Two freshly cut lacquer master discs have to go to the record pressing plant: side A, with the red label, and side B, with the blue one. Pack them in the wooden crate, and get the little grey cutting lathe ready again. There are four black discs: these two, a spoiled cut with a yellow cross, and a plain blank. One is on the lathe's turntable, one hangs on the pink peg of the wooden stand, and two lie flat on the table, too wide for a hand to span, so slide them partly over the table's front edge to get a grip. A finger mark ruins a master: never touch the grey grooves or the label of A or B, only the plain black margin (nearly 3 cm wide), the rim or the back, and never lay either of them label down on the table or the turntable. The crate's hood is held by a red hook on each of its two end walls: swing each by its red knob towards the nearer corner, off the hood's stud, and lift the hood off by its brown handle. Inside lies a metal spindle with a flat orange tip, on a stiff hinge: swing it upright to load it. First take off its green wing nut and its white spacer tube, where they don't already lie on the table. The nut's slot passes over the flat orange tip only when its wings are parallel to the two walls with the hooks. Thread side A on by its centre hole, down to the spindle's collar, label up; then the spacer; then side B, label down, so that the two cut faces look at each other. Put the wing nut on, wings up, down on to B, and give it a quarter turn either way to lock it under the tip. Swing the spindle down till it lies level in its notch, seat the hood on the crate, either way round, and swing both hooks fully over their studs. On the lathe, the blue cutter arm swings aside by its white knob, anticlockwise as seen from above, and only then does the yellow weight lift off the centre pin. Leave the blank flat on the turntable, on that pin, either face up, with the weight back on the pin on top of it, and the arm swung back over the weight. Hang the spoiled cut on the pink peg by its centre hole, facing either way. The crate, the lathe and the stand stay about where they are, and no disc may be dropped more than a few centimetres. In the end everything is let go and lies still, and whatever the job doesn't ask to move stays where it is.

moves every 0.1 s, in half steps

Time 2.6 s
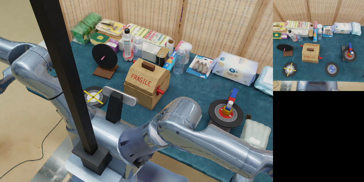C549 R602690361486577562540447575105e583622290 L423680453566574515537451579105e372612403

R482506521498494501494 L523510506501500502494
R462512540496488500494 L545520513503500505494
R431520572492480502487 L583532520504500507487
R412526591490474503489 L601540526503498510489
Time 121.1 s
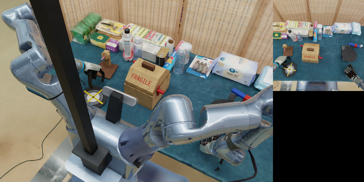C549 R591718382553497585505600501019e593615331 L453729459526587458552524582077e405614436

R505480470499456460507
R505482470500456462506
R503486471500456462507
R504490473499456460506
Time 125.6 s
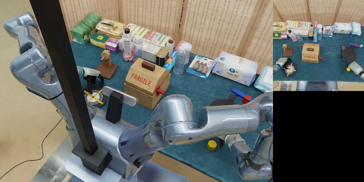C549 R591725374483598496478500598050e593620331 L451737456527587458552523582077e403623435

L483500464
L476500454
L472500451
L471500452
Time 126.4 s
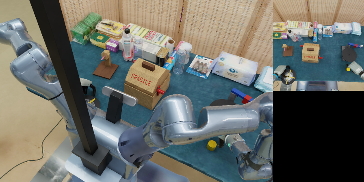C549 R591725374483598496478500598051e593620331 L442737439527587458552523582078e395625429

L493490486
L502480504
L505486509
L503494505
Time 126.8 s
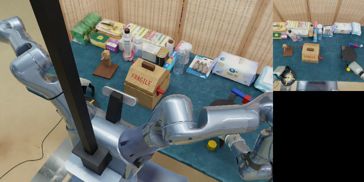C549 R591725374483598496478500598051e593620331 L441735438527587458552524582078e394622429

L503498501
L503498501
L504498503
L504498503
L503498501
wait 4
L501474502
L501450502
L488454506487480493500
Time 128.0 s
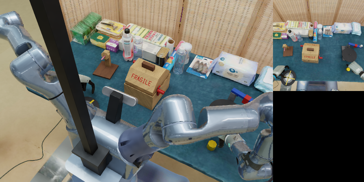C549 R591725374483598496478500598051e593620331 L442728438530585457550524583078e393617429

L476468506473460487500
L465478502468456487493
L464482496468456485493
L460488489469456484493
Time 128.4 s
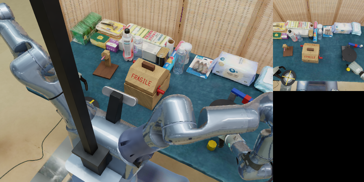C549 R591725374483598496478500598051e593620331 L436723439555569454525539588076e390608425

L459492485469458484495
L454498477469458484494
L451502471469458484495
L451508462468458483493
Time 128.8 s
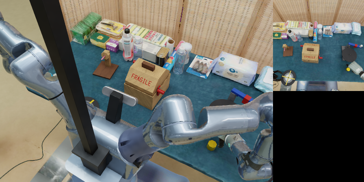C549 R591725374483598496478500598051e593620331 L428722434579549463503558582065e384606419

L450512460468460483495
L449520454468462483493
L453524448468464481495
L453528441465462480492
